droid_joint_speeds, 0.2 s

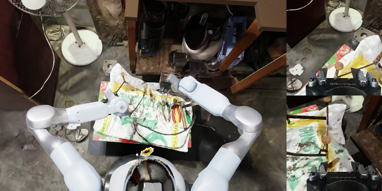R joints 27 54 -84 80 72 -27 -17, 594 -57 171, 28 47 -84, 89 -46 4, 57. L joints -24 -42 78 -112 -135 -26 -83, 490 262 208, 44 37 -82, 64 -77 0, 58. Camera 78 26 1432, 33 1 -94, 7 -100 1

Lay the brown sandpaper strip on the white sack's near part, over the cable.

[-0.34, -0.18, 0.20, 0.44, 0.51, -0.12, 1.07, 0.45, -0.30, -0.08, 0.36, 0.00, -0.24, -0.15, 0.18, 0.44]
